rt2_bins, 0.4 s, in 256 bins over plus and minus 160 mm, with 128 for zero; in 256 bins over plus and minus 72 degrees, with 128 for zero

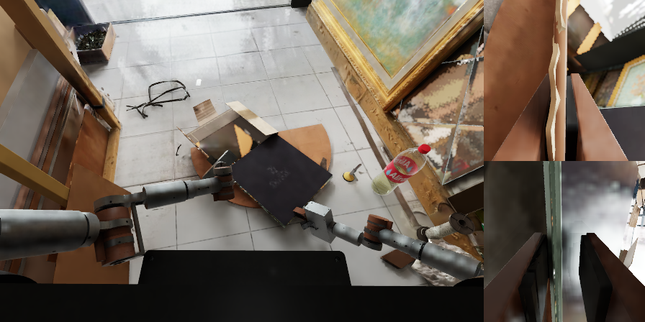R 469 -218 56, 55 63 -55, 45 33 83, 17. L 652 112 117, 54 16 -83, 67 -68 30, 2. Base. Camera 154 -2 961, 53 1 -85, 1 -100 -1

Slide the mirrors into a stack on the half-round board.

0 136 136 129 128 129 128 255 128 128 128 128 128 128 255 128 128 128
